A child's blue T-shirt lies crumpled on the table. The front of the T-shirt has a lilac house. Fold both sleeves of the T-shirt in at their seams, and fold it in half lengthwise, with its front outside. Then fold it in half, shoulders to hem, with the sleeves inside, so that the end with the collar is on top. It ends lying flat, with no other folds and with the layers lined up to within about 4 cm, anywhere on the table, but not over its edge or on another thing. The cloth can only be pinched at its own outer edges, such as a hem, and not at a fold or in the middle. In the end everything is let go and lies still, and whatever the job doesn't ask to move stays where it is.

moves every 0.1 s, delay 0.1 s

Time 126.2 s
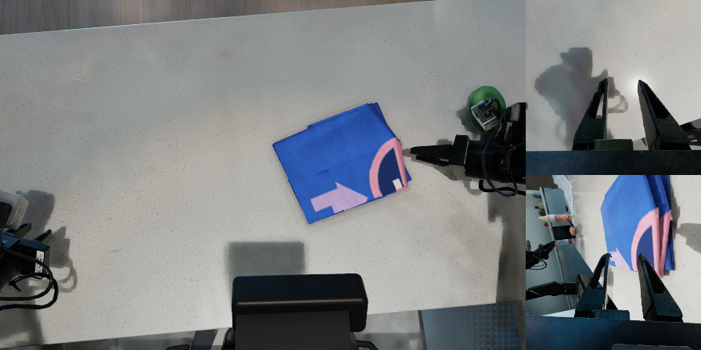C576 R566731319415546525546589497029 L414714283515583555597500474029

R506483492503504489500
R506482486503504486500
R508482481503505485500
R510480480505505485500
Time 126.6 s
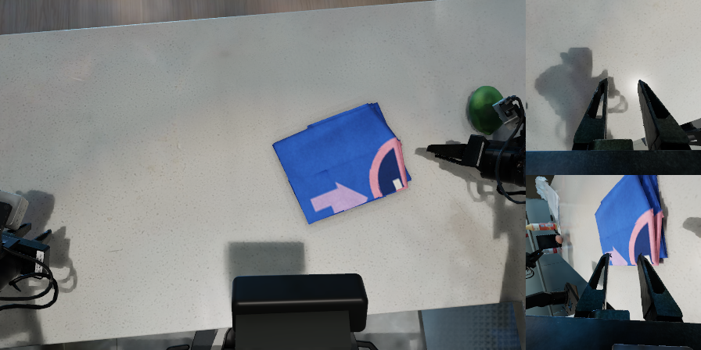C576 R569725315427560533562578496029 L414714283515583555597500474029

R512485477504505484500
R513487475504505484500
R513487475504506484500
R513487475504506484500
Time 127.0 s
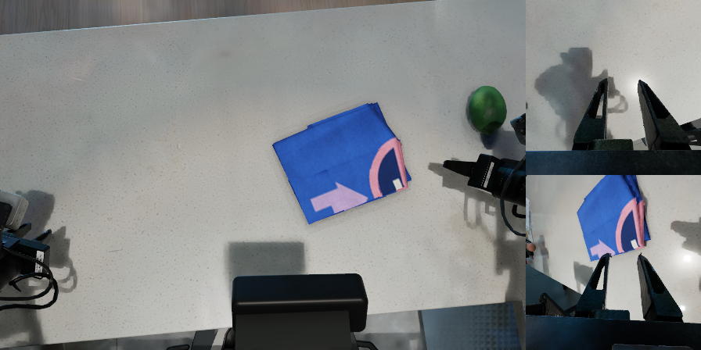C576 R575720306446573542578562494029 L414714283515583555597500474029

R512487475505505484500
R510489477504504486500
R506492484503502491500
R505494488502502492500
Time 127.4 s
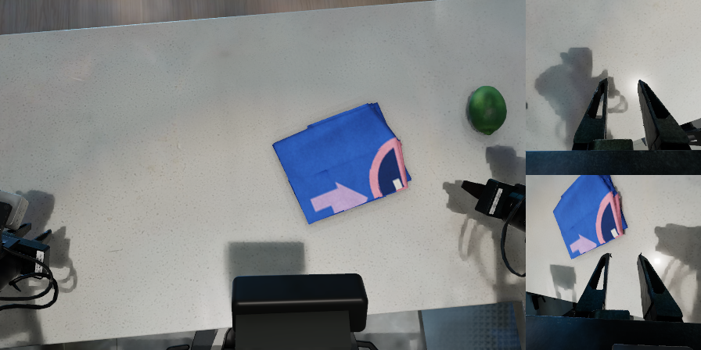C576 R580716298463579549588546491029 L414714283515583555597500474029

R506495489502502492500
R504495488501502493500
R503495490502502494500
R502496493501501496500
